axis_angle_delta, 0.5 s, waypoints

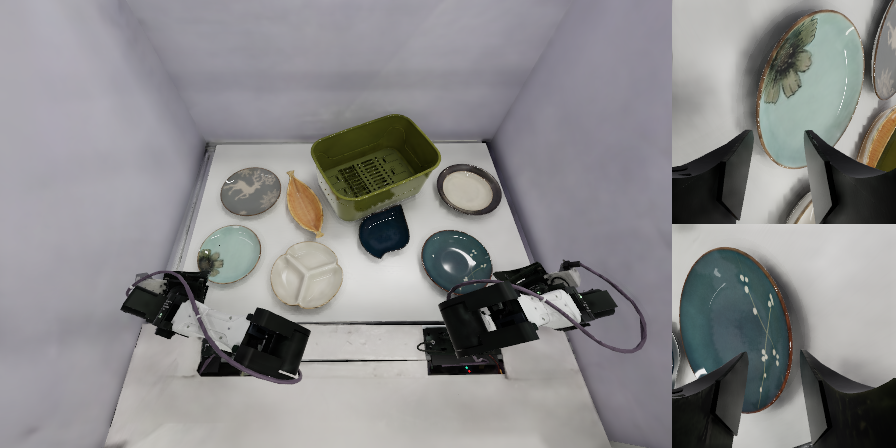R 148 -432 84, 78 -8 -62, -53 -62 -58, 43. L 156 419 71, 71 24 -66, 70 -25 66, 43. Camera -107 43 854, 49 0 -87, -1 -100 0

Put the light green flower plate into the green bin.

right rotation: 0.29 0.47 0.84 0.4; gripper: 4.3
left position: 0.4 -0.3 -2.9; rotation: 0.48 -0.38 -0.79 1.0; gripper: 4.2
